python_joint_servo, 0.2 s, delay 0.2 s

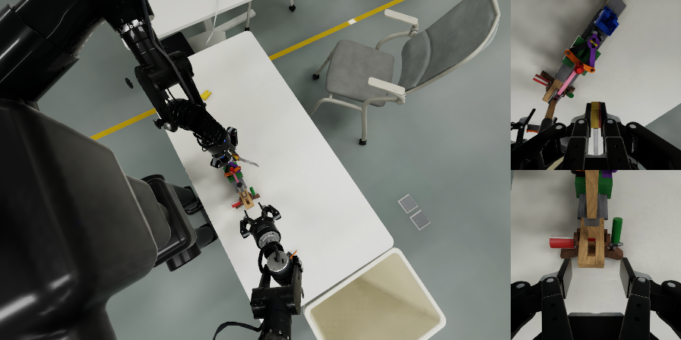R joints 55 -31 -20 68 47 14 -24, 288 -109 106, 1 65 -76, 100 2 2, 53. L joints -99 15 26 -107 59 -22 31, 308 68 209, 22 -20 -95, 78 62 5, 13. Camera 280 -142 846, 11 21 -97, 89 -46 0
right.servo_j([0.968, -0.546, -0.349, 1.188, 0.818, 0.244, -0.427])
right.gripper.move(0.053)
left.servo_j([-1.731, 0.267, 0.452, -1.862, 1.036, -0.381, 0.542])
left.gripper.move(0.013)

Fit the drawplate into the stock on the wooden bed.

right.servo_j([0.949, -0.502, -0.378, 1.141, 0.849, 0.257, -0.413])
right.gripper.move(0.054)
left.servo_j([-1.765, 0.262, 0.513, -1.892, 0.990, -0.305, 0.524])
left.gripper.move(0.000)
